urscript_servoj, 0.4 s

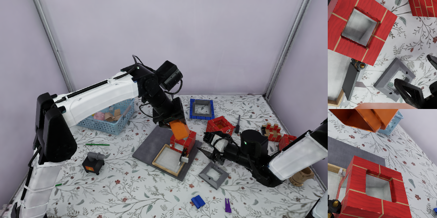R joints 38 97 21 61 -12 -34, 296 -125 116, 63 74 -23, 73 -46 51, 61. L joints -50 125 126 -64 12 -56, 305 -23 202, 13 -47 -87, 1 -88 48, 48. Camera -184 17 678, 77 1 -64, 1 -100 -1
servoj([0.6584, 1.6941, 0.3750, 1.0724, -0.2031, -0.5915]) # right
rq_move(89) # right
servoj([-0.8794, 2.1807, 2.1931, -1.1196, 0.2139, -0.9849]) # left
rq_move(124) # left

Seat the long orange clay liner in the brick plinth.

rq_move(87) # right
servoj([-0.9158, 2.2529, 2.2354, -0.9960, -0.0325, -0.6644]) # left
rq_move(160) # left
